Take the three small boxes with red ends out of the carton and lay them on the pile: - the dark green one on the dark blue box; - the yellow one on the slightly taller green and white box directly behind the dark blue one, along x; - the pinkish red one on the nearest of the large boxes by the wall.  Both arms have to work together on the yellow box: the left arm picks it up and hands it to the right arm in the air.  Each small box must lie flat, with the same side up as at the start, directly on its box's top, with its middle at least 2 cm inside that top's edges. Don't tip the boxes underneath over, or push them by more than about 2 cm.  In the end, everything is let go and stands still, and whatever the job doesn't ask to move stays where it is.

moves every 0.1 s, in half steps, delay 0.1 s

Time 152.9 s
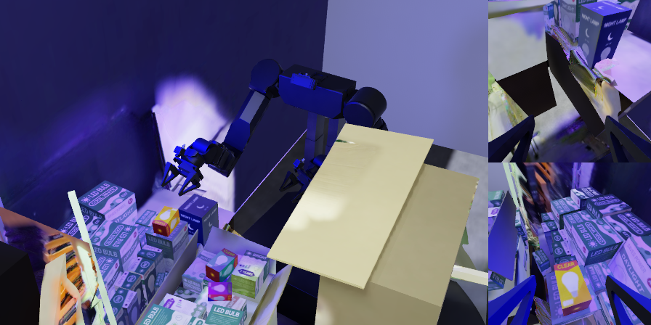C534 R440773611443542429422500562074e469802706 L536815658424545453448501586075e642825677

R498494504
R498494504
R499494503
R501496502
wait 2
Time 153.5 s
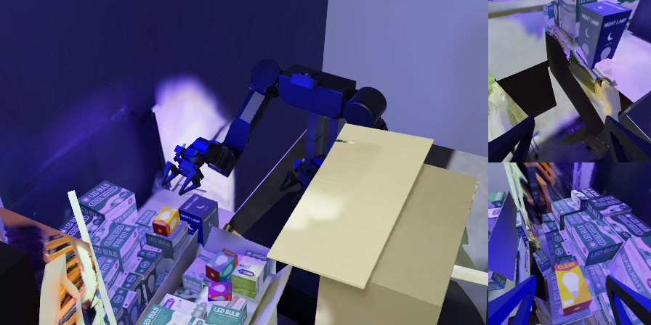C534 R440772612443541429422500562074e470802705 L536815658424545453448501586075e642825677

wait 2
B502504504
B504508509
B506513513
B508516515
B509518516
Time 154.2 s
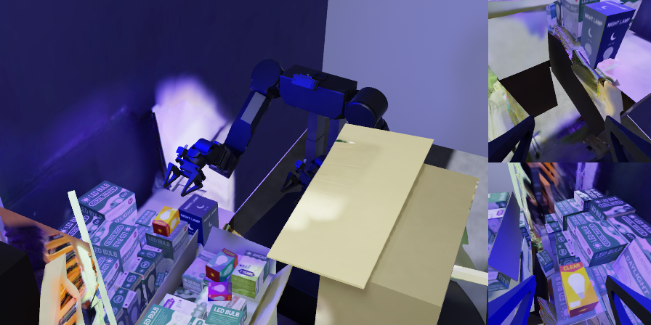C534 R443772609444541428421500561074e471802703 L538815656424545453447501585075e644825676

B509518516
B509519516
B509519516
B509519516
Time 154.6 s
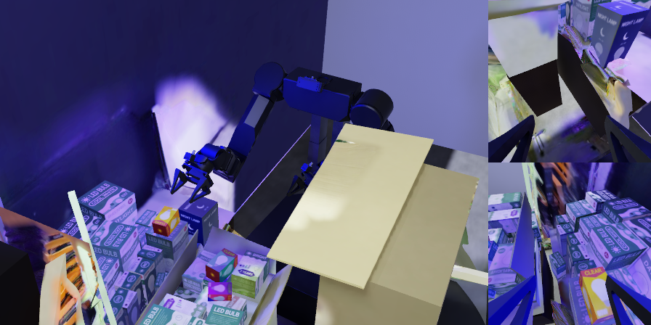C534 R450772600447541426419500558074e475802695 L543815651426545450445501583075e649825674

B509519516
B508518517
B508518516
B508518516
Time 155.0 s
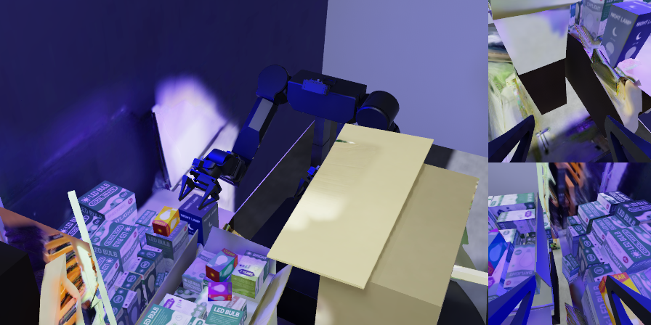C534 R457772592449541424417500556074e479802688 L549815645427545448442501581075e654825672

B509518516
B509518516
B509519516
B509519516
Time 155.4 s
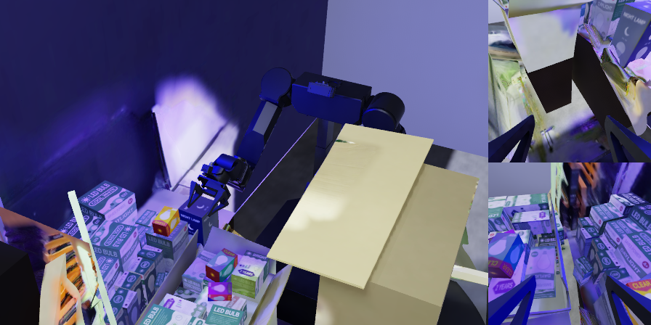C534 R465772584451541423415500553074e484802680 L555815640429545446439501580075e658825670

B509519516
B509518516
B509518517
B509518516
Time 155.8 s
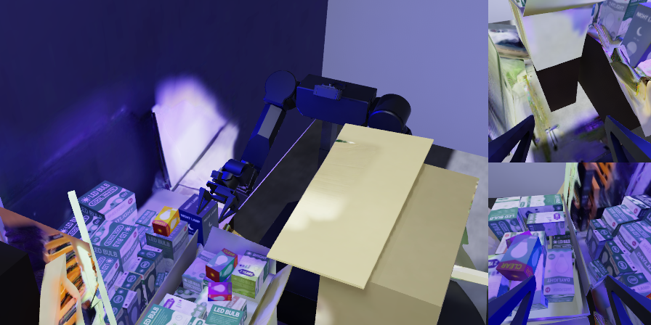C534 R473772576454541421414500551074e489802673 L561815635431545443437501578075e664825668

B509518516
B509518516
B509518516
B509518516
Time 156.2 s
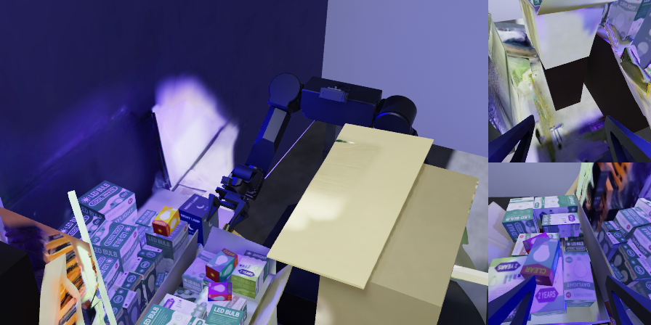C534 R481772568456541420412500548074e494802666 L567815631433545441434501576075e669825667

B509519517
B509519516
B507514512
B505509507
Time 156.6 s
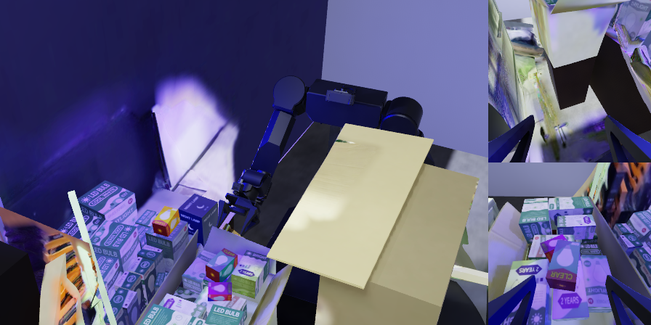C534 R489772561459541419411500545074e498802659 L573815626435545439432501573075e673825666

B503505503
hold
hold
hold
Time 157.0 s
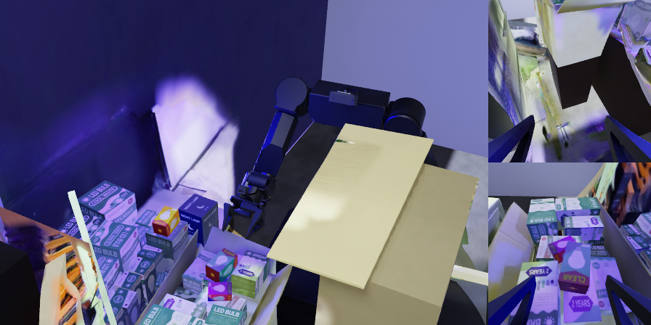C534 R492772559460541418410500544074e501802656 L576815625435545438431501573075e675825665

hold
R484518483506510498500
R470534465512518493500
R469548450518518490500
R476544454514516492500
R477540466512514493500
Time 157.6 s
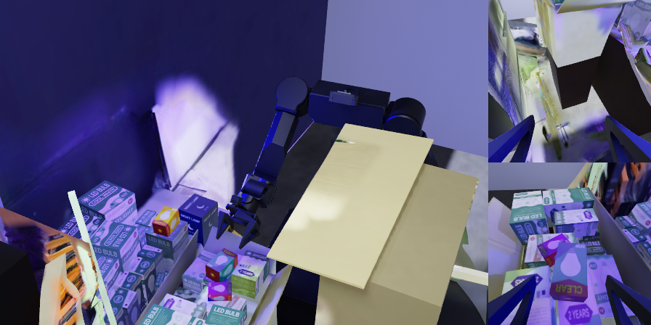C534 R486778552453548427416500554074e502799652 L576815625435545438431501573075e675825665

R484538476508508494500
R489532483504504498500
R495528487
R498528490
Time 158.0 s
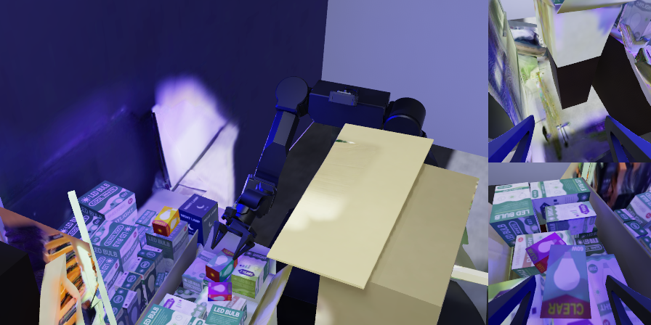C534 R483783549450551430418499557074e504797650 L576815625435545438431501573075e675825665

R501526491
R501526493503502497500
R501528493504502494500
R502528490
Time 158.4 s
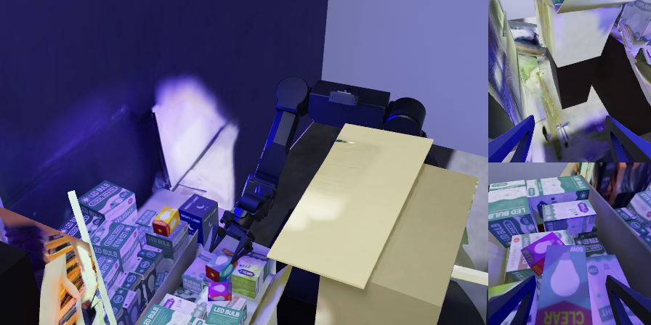C534 R482786548449551431419499558074e504797649 L576815625435545438431501573075e675825665

R501526493
R502518495
R505514496e496498500
R507512497e497498499
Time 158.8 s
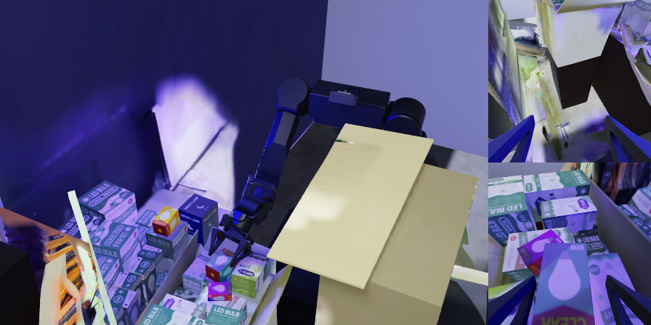C534 R482788548450552431419500559074e505797649 L576815625435545438431501573075e675825665

R503506497
R497504499
R497504499
R497504499
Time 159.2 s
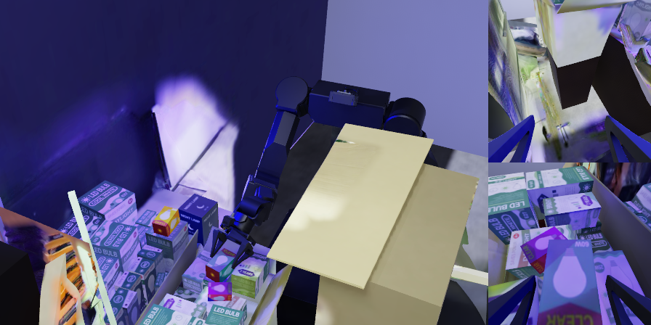C534 R483789547451553431419501558074e505797649 L576815625435545438431501573075e675825665

hold
hold
hold
hold
hold
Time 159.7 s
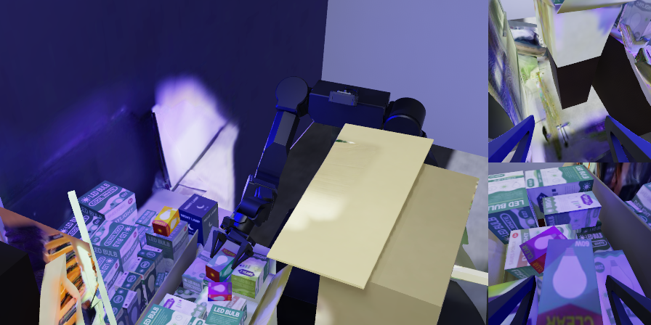C534 R483789547451553431419500558074e505797649 L576815625435545438431501573075e675825665

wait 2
R500500500500500500495
R500500500500500500495
R500500500500500500490
R498500501500500500490
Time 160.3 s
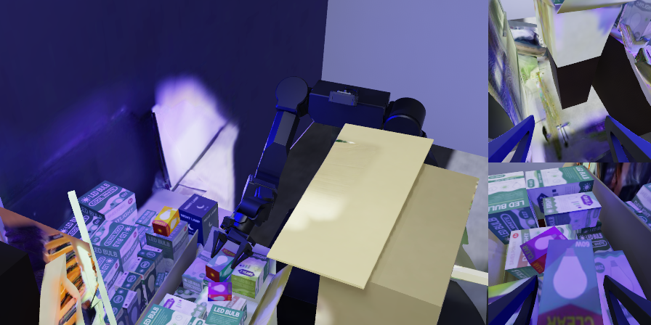C534 R483789547451553431419500558068e505797649 L576815625435545438431501573075e675825665

R500500500500500500490
R498500501500500500490
R498500501500500500490
R498500501500500500490
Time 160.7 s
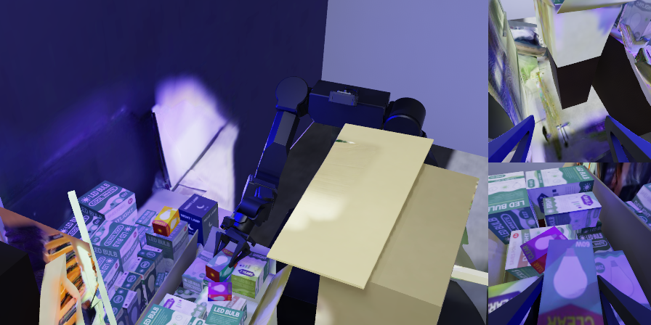C534 R483789547451553431419500558049e505797649 L576815625435545438431501573075e675825665

R498500501500500500490
R498500501500500500490
R500502500500500500490
R500500500500500500490
